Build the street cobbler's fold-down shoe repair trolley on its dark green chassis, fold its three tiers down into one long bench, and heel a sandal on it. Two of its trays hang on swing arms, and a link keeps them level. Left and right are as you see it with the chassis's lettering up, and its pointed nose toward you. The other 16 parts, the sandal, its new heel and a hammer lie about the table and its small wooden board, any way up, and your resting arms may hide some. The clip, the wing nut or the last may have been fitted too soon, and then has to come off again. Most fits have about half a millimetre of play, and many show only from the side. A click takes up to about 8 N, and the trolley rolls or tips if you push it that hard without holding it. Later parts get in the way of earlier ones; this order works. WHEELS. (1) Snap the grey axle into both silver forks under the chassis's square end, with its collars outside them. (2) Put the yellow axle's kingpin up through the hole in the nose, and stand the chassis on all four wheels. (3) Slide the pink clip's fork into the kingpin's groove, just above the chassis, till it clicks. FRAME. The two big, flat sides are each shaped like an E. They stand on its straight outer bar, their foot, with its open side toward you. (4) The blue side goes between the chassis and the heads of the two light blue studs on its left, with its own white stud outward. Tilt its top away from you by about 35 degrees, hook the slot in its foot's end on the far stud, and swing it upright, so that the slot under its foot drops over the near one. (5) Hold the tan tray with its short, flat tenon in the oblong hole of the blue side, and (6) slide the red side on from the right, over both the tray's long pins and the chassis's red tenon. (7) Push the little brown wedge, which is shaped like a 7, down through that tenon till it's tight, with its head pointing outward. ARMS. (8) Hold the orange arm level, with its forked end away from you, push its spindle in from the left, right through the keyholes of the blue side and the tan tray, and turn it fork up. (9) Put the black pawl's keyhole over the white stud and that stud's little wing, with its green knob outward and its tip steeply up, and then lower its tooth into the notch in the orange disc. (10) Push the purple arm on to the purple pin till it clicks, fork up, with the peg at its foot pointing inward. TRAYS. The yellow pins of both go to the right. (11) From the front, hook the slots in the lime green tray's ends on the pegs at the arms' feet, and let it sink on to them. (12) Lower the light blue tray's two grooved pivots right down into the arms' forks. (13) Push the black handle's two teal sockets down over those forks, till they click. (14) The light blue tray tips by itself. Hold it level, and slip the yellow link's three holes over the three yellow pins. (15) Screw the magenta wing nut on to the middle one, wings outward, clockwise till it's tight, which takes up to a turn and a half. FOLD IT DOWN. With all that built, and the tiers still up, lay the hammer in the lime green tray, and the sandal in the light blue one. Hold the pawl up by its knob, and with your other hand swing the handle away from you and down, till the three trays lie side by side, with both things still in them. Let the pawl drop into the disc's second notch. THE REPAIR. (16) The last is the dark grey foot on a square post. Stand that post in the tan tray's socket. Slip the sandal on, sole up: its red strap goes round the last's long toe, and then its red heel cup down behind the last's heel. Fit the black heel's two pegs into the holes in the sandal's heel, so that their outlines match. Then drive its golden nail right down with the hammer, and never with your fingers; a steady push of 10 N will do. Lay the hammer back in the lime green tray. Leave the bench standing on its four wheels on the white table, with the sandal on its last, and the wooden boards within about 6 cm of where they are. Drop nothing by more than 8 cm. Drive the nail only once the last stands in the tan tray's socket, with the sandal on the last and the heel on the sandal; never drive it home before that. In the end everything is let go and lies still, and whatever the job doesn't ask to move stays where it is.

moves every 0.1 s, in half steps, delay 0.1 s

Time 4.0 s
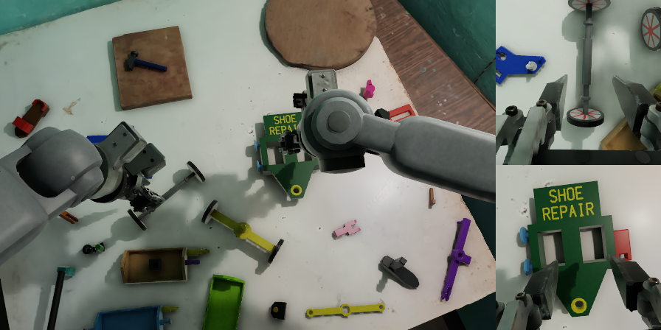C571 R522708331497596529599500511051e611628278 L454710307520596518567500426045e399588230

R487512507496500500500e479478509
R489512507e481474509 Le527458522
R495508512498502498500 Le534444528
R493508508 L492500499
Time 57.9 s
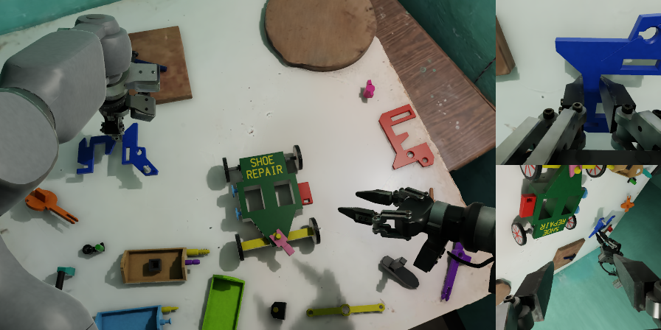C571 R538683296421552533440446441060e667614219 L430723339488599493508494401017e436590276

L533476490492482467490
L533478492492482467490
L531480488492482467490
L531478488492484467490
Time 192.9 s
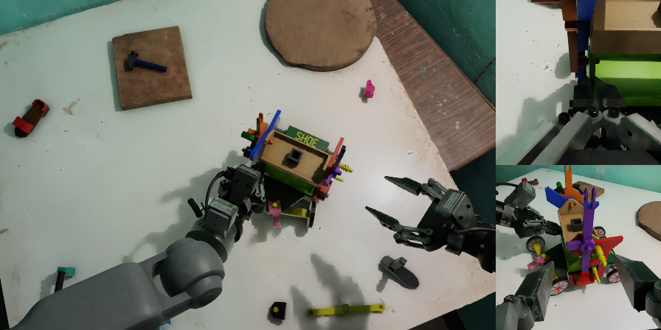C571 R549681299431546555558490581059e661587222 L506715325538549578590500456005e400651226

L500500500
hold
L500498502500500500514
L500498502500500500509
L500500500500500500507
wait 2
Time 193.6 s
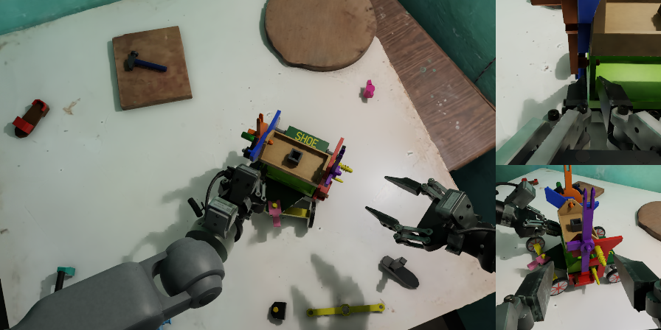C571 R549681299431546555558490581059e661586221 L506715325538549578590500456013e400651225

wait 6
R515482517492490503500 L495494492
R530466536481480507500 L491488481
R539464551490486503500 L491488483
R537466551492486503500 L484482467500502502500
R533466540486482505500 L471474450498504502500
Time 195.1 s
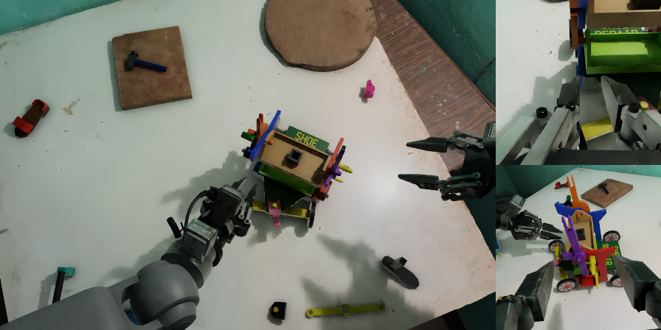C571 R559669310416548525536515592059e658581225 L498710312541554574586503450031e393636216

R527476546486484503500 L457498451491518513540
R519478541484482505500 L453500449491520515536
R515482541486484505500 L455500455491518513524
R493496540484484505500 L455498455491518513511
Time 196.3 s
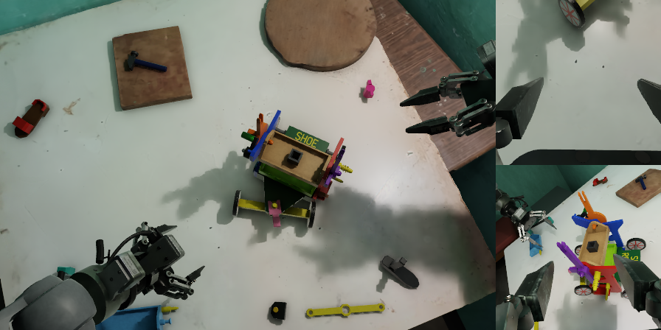C571 R557663324410543492510538592059e642586253 L471712280546579542557510419088e392595195

L453502457491518513500
L449502452491518513500
L451502457491516513500
L453502455491518513500
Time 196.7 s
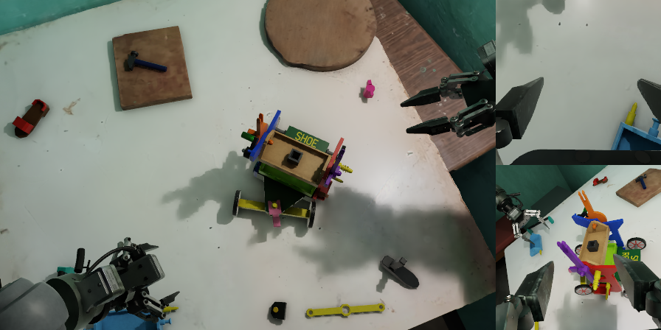C571 R558663324410543492510538592060e642586253 L461713270543585530545509411088e396585192

L451502453491520515500
Re508508495 L451502457491516513500
Re508508495 L453500455491516513500
R498498502 L451502453491518513500e522458504
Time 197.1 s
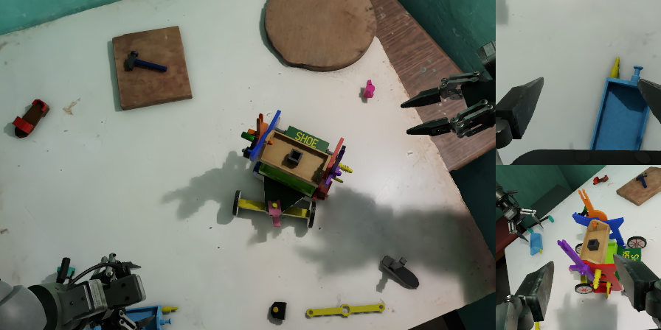C571 R558663323410543491510538592060e643587253 L452713260537591519532506405088e399578191

L457502457493516512500e520462507
L472502474495510508500
L477500478495508508500
L475500478495508508500
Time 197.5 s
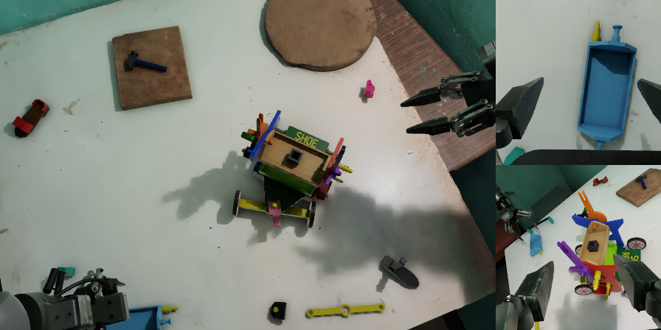C571 R558663324410543492510538592060e643587253 L445714252532594511522504403088e402572191

L477500478496508506500
L483500481496508506500
L483500485498506506500
L487500489
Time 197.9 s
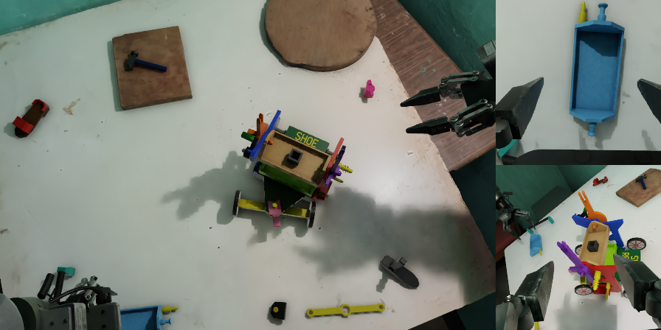C571 R558663324410543492510538592060e643587253 L441714248529596506516502401088e403570191

Re508508495 L491500487498504502500
Re508508495 L489500487498504504500
L489500489498504504500
L491500491
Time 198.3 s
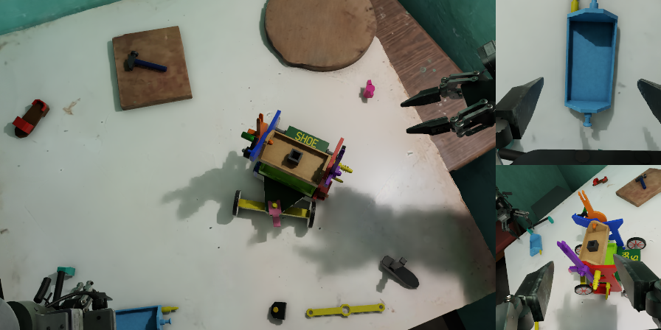C571 R558663324410543492510538592060e644588252 L438714246527596505514501401088e404568191

L496500496
L496500498
hold
hold
hold
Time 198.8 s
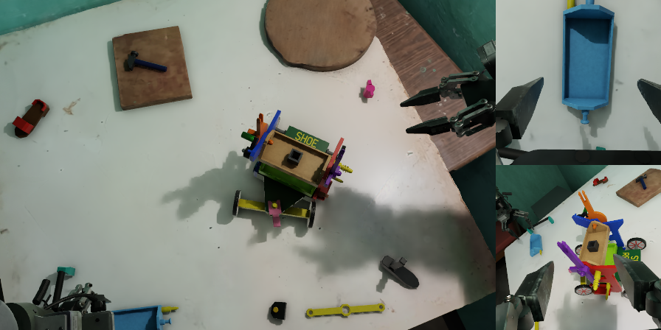C571 R558663324410543492510538592060e644588252 L438714245526596504513500401088e404568191

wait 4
L508526503498502502493
L514546505498502502493
L520542503500502498494
L512534503
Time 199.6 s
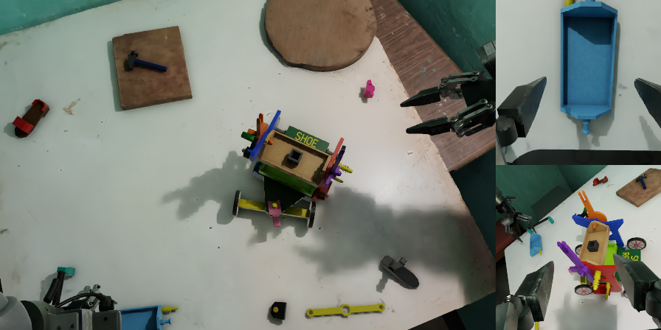C571 R558663324410543492510538592060e644588252 L439719245525597503512500401083e401572194

L510532501
L510528501498500500500
L506518500
L504514502
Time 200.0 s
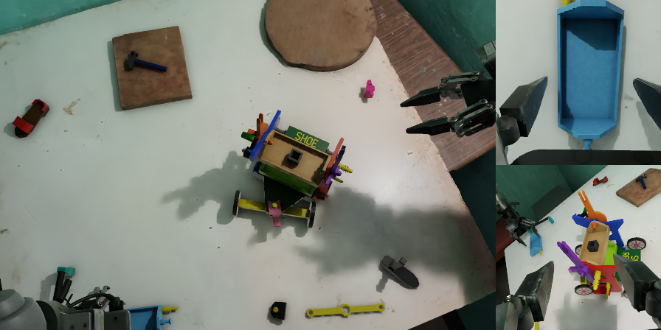C571 R558663324410543492510538592060e644588252 L441725246526597502512499401081e398579197

L504514502
L506516502
L504512502
L504512502
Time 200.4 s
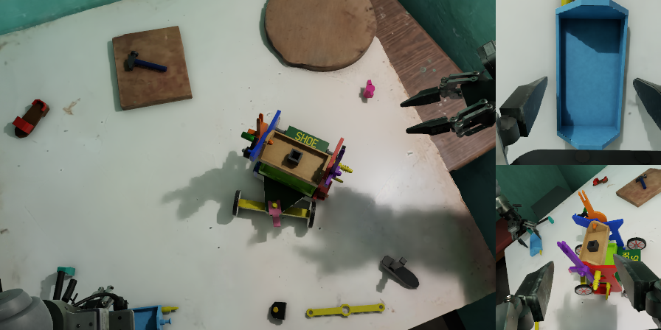C571 R558663324410543492510538592060e644588252 L442728246526597502512499401081e396581198

L504514502
L504510500
L500504500500500500460
L500502500500500500460
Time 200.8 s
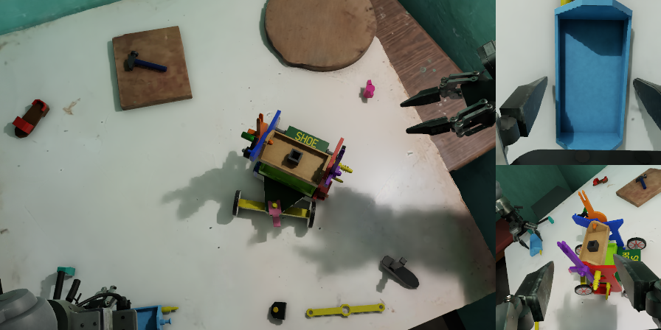C571 R558663324410543492510538592060e644588252 L442730246526597502511499401077e395584199

L500500500500500500460
L502500500500500500460
L502500500500500500460
L502500500500500500460
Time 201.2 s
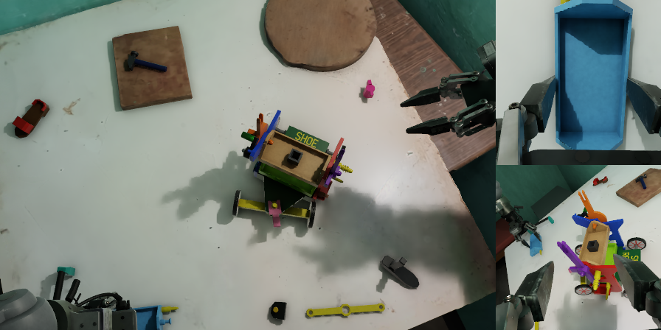C571 R558663324410543492510538592060e644588252 L442730246525597502511499401064e395584199

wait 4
L500490500
L500480500
L505450508
L511426515500504500490
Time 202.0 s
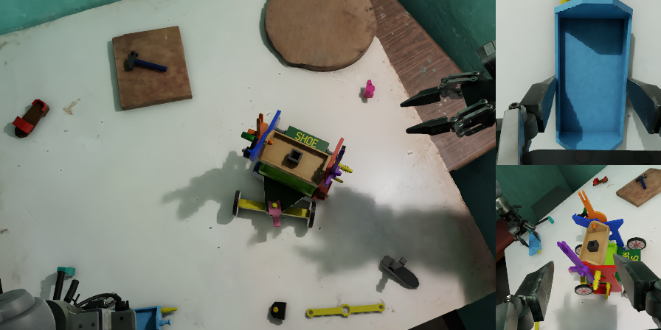C571 R558663324410543492510538592060e644588252 L442727246525597502512499401064e397581198

L522408532502508500490
L531404542502508500490
L537400549504508500490
L535400547504510500490e519472481
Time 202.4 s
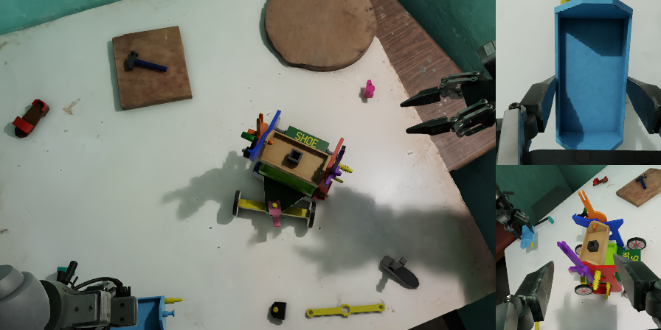C571 R558663324410543492510538592060e644588252 L447710251526597500508498400064e401574193

L535400547504510500490e515478487
L533402548504510502490
L536404553504510500490
L540406557504510500490
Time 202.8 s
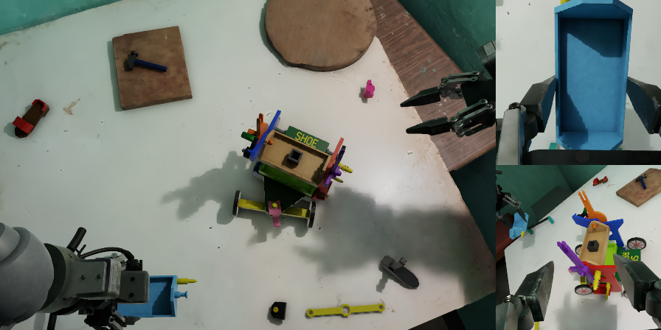C571 R558663324410543492510538592060e644588252 L455690258526597498501498400064e403571191

L544412563504512500490
L548416563502512500490
L549418568502512500490
L551420568502512500490
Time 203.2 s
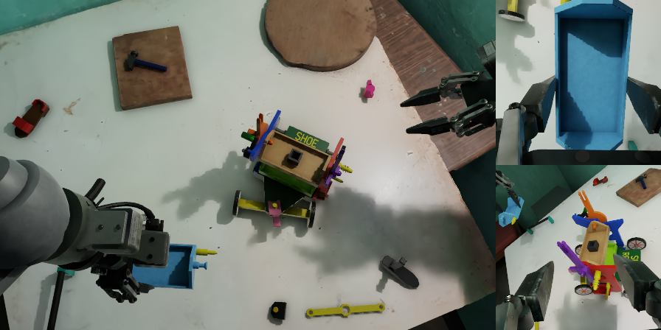C571 R558663324410543492510538592060e644588252 L464673269526597497494498400064e401572199

L555428572502514500490
L557436574502514500490
L554452566502514500490
L546464559502512500490
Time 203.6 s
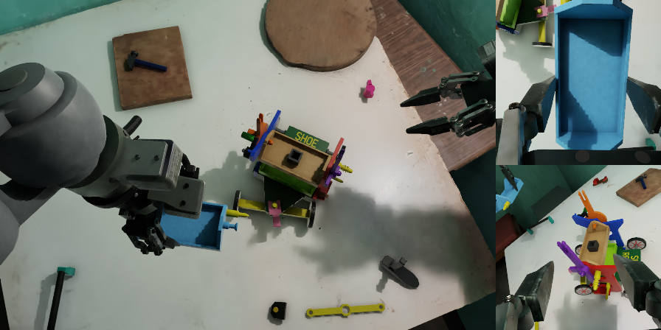C571 R558663324410543492510538592060e644588252 L476659283526597495484499401064e408564215

L544470553500510500490
L546476555500510500490
L548480557500510500490
L548484555500510500490
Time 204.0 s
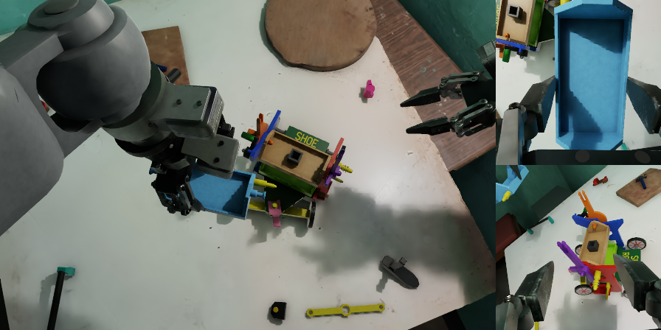C571 R558663324410543492510538592060e644588252 L485654293525597493476499403064e418557228

L552492556500512500490
L554502556500512500490
L554506554500510500490
L553518548502510500490
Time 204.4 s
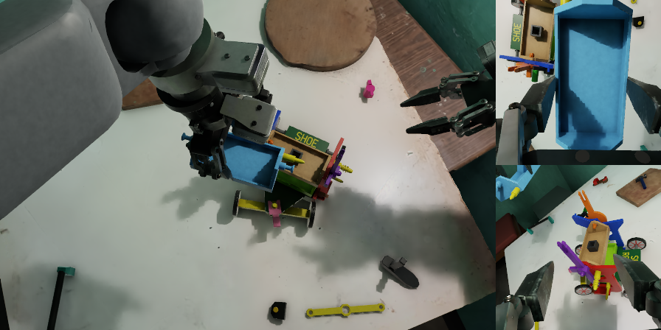C571 R558663324410543492510538592060e644588252 L494653302524597491470499405064e427554239

L553532542502510500490
L550540535500508500490
L550544532498508498490
L548546529500508498490
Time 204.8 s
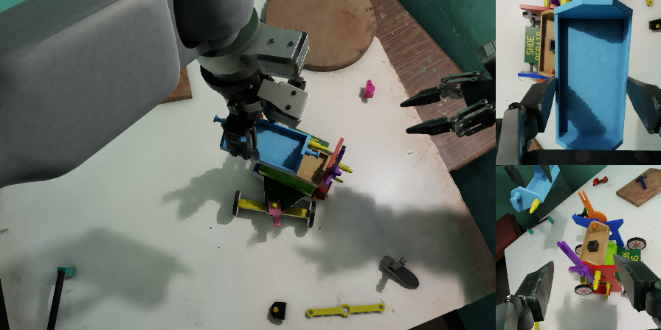C571 R558663324410543492510538592060e644588252 L505660312523597490463499407064e437555252

L544546527500506500490
L531528516
L525522514500504500490
L525522516
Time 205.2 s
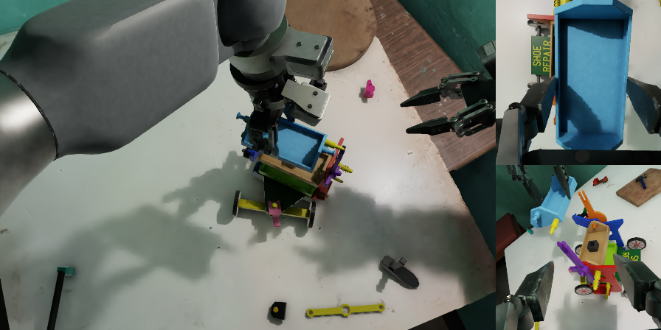C571 R558663324410543492510538592060e644588252 L512668316523597489460499408064e444558260

L525524514500504500490
L521518511
L517512509500504498490
L513510509
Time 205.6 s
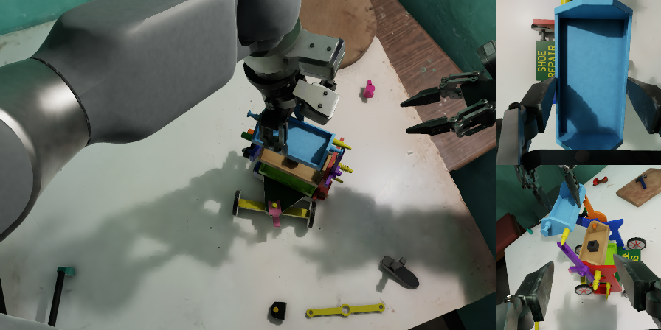C571 R558663324410543492510538592060e644588252 L516672318523597488458499409064e448560264

L513510509
L514510507
L514508507500504500490
L512508507
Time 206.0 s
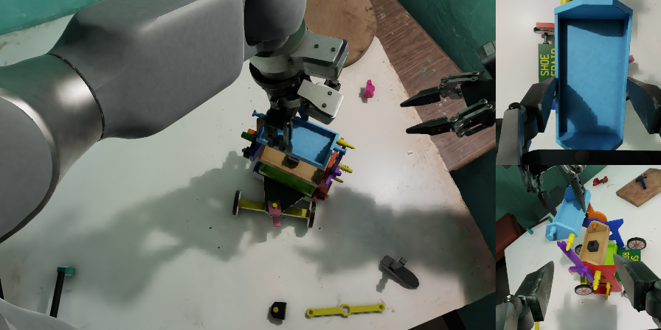C571 R558663324410543492510538592060e644588252 L518674319523596488457499410064e449562266

L510504505e497512508
L506500502e494510506
L504498500
hold
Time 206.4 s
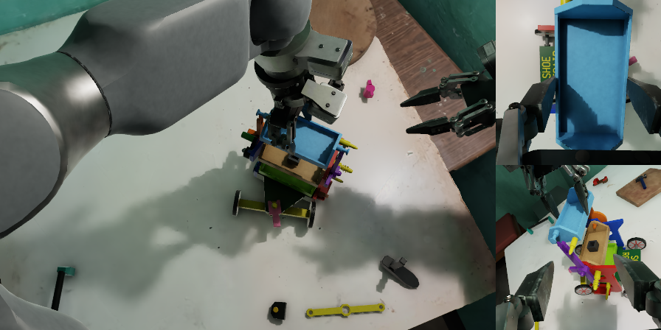C571 R558663324410543492510538592060e644588252 L519675320523596488456499410064e450564267

hold
L502504502
L500510502502502502490
L500512502
L500510498
L500510498
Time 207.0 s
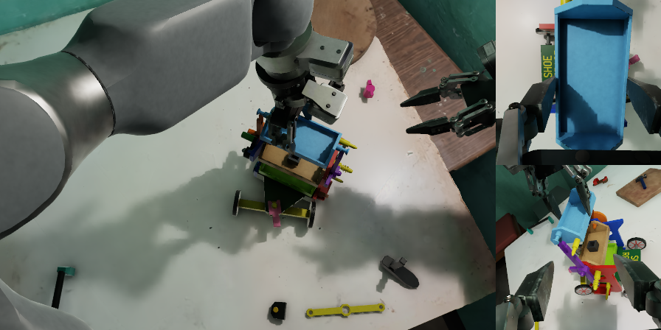C571 R558663324410543492510538592060e644588252 L519676321522597488455500411064e450564268

L500508498
L500508498
L500508498e492512505
L500510498e492512505
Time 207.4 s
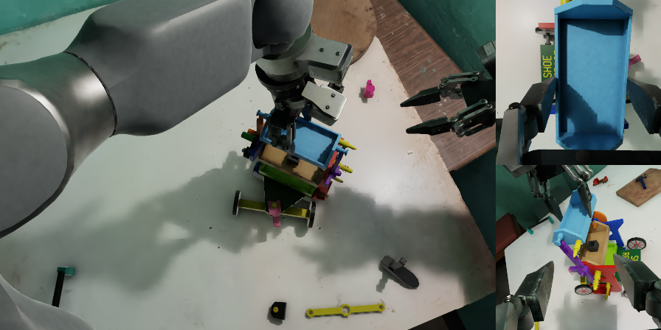C571 R558663324410543492510538592060e644588252 L519678321522597489455500411064e450565268

L502508496
L502508498
L502508498
L500504498
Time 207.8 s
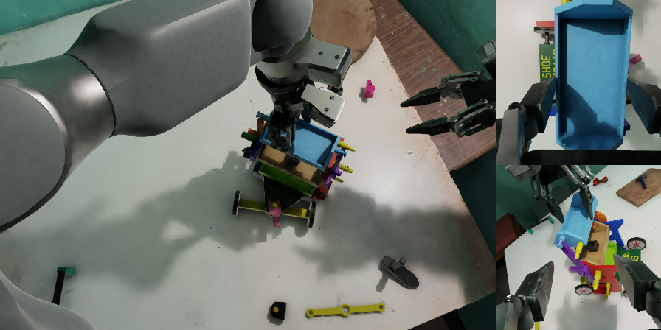C571 R558663324410543492510538592060e644588252 L519679321522597488455499411064e449566269

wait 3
L500506498
L500512498
L502516500
L500516500
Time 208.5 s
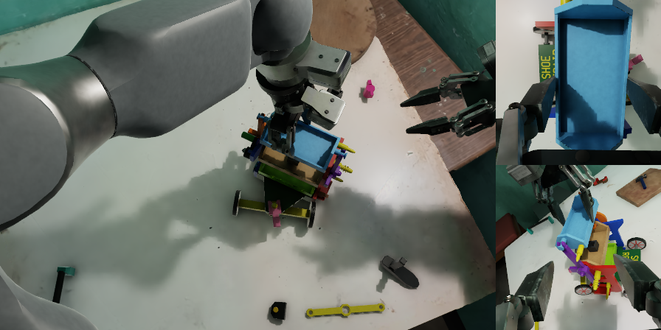C571 R558663324410543492510538592060e644588252 L519680320522597488455500411064e449567270

L500514500
L500514500
L502512500
L500508498
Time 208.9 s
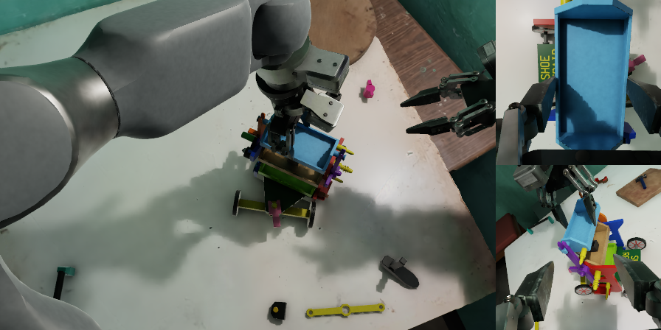C571 R558663324410543492510538592060e644588252 L519683320522597488455499411064e449568271

L500506498
L500506500e494510506
L500506500e494510506
hold
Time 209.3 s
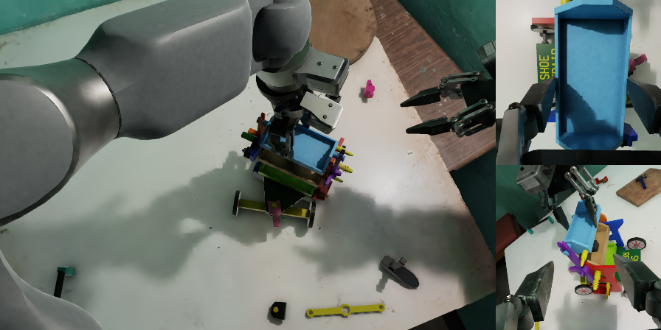C571 R558663324410543492510538592060e644588252 L519684320522597488455500411064e449569271

hold
hold
hold
L498502500500502500517
L500502498500502500517
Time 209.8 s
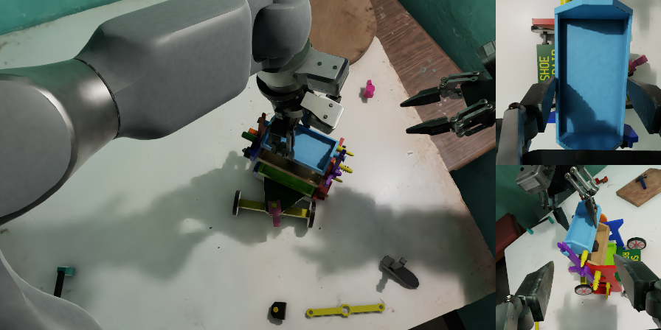C571 R558663324410543492510538592060e644588252 L520684320522597488455500411064e449569271

L500500498500500500515
L500498500500500500506
hold
hold
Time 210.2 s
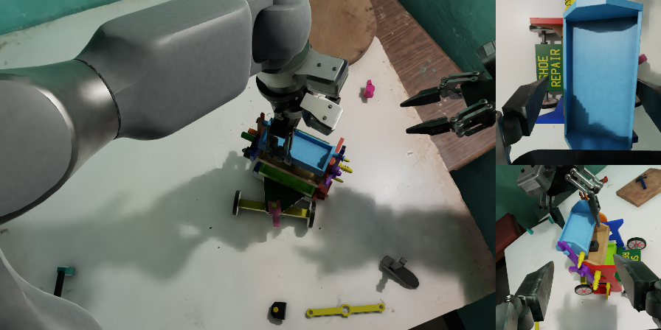C571 R558663324410543492510538592060e644588252 L519685320522597488455499411079e449569271

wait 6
L498486502
L494472504
L488440505500498500500
L480416505500496500500
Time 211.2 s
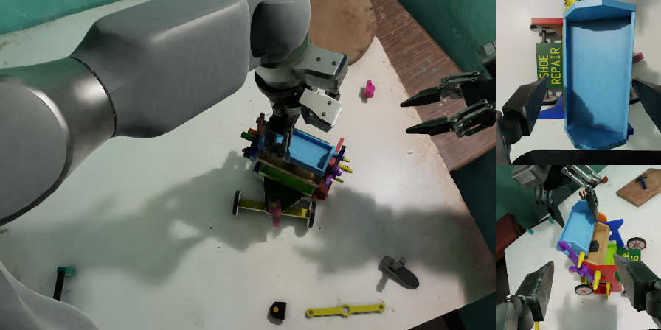C571 R558663324410543492510538592060e644588252 L518681320522597487454498411079e448568269

L464430494502484502500
L449460476500474502500
L450482465498476504500
L448486464498476504465
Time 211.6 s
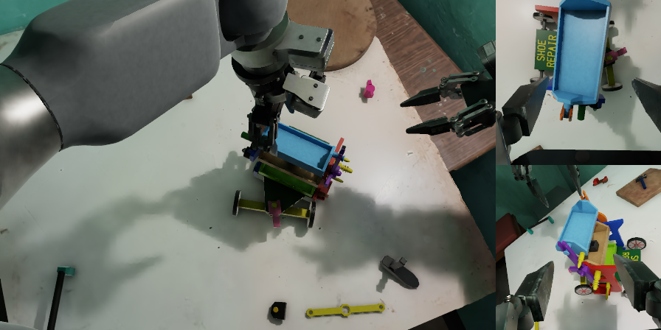C571 R558663324410543492510538592060e644588252 L512669319522597490464498407079e442562263

L447486460498474504465e445492452
L450490466498476504473
L452494465498478504490
L447494460498472504500
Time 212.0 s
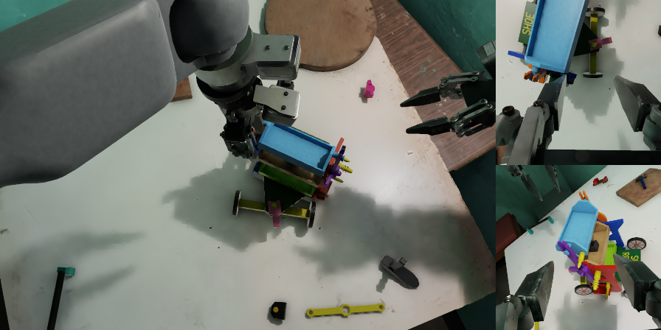C571 R558663324410543492510538592060e644588252 L500666312521598493484496401046e432560253

L452496465498476502500
L452500465498478502500e479480448
L445504460498472504500e484474441
L448504466500476506500
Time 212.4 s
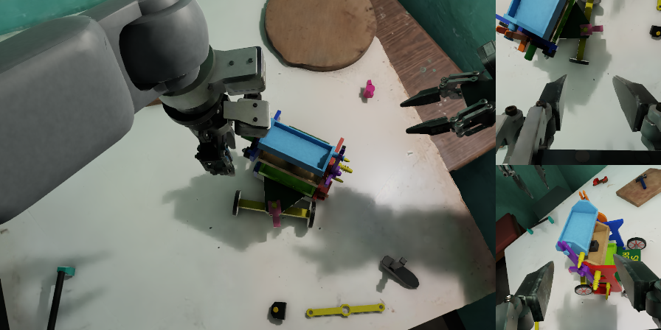C571 R558663324410543492510538592060e644588252 L490665305521598495503494400045e425558243

L450506465498478504500
L445506460498472504500e490480445
L452506467498476504500e505470450
L448508466498478506500
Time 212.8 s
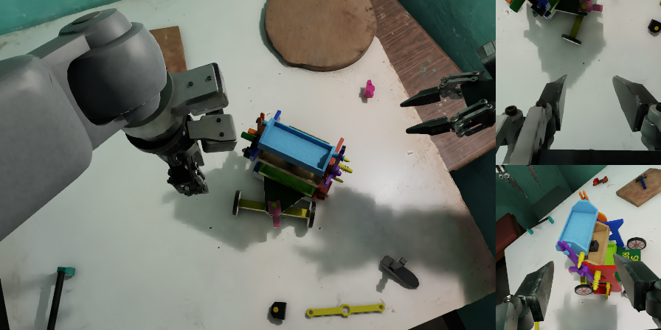C571 R558663324410543492510538592060e644588252 L481666299520598498520494402045e421555233

L440514462498472506500
L452512465498476504500e501482454
L454514465498476502500e515472457
L440516462498472506500
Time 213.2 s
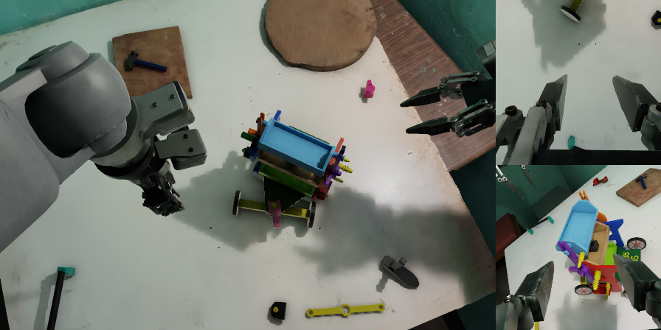C571 R558663324410543492510538592060e644588252 L470668292517599500539493408045e420552223

L446518462496476504500
L452518465498476502500e513482463
L446520462498472504500e525472462
L446518464496476506500
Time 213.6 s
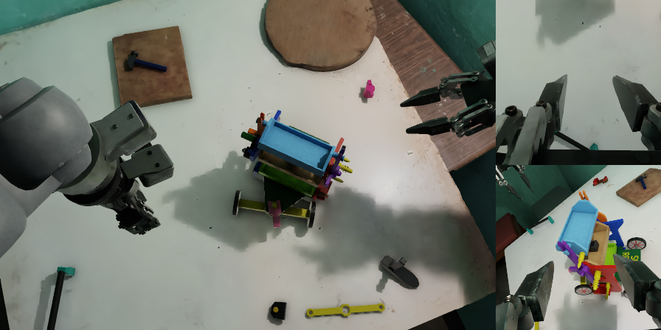C571 R558663324410543492510538592060e644588252 L461671287515599501553493416045e421550215

L450520465496476504500
L446524462498472504500e524480474
L452524463498476504500e539470485
L446524462498476506500
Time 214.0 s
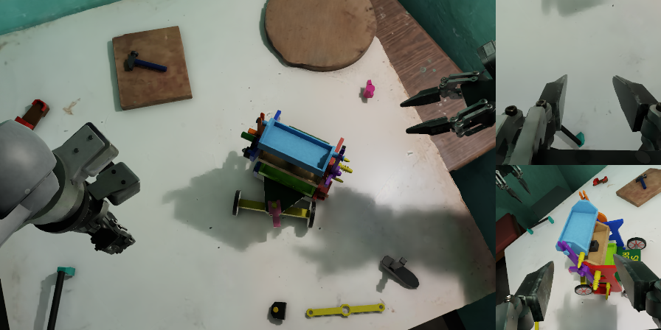C571 R558663324410543492510538592060e644588252 L449675280512599502570493429045e424546209

L444528462498472504500
L452528463496474504500e530480502
L452530463496476504500e541474517
L443534460496474506500
